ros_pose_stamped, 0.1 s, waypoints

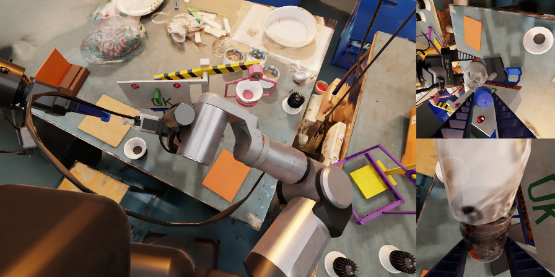R 375 -33 182, 29 46 -84, 95 -6 30, 49. L 342 120 309, 3 -66 -75, 22 74 -64, 29. Camera 146 -165 762, 35 4 -94, 11 -99 0
right_pose: {position: {x: 0.3753, y: -0.0325, z: 0.1824}, orientation: {x: -0.672, y: -0.683, z: -0.278, w: 0.062}}
right_gripper: {position: 0.0493}
left_pose: {position: {x: 0.3419, y: 0.1202, z: 0.3086}, orientation: {x: 0.100, y: 0.930, z: -0.349, w: 0.055}}
left_gripper: {position: 0.0291}

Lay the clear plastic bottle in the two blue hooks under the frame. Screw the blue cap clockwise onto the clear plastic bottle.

right_pose: {position: {x: 0.3754, y: -0.0328, z: 0.1823}, orientation: {x: -0.673, y: -0.683, z: -0.277, w: 0.061}}
right_gripper: {position: 0.0376}
left_pose: {position: {x: 0.3365, y: 0.1051, z: 0.3220}, orientation: {x: 0.059, y: 0.930, z: -0.360, w: 0.045}}
left_gripper: {position: 0.0174}
